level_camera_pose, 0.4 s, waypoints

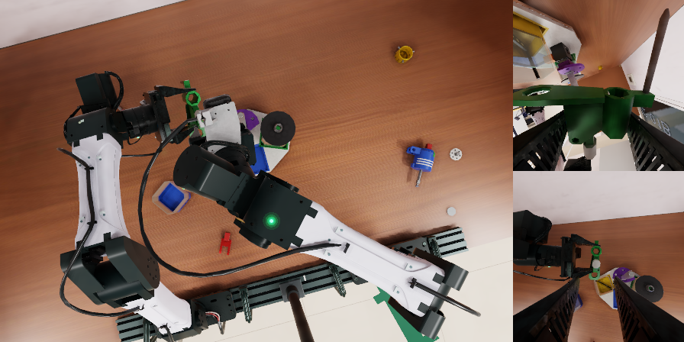R -79 613 101, -35 68 64, 93 18 31, 47. L -130 724 165, 87 36 32, -18 -38 91, 71. Camera 888, 0 100 4, 100 0 0
R480653275465568564593518531047 L467681291587536532482462591071

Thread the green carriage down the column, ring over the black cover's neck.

R479655277468568566594516530048 L471672289590527533476471592060
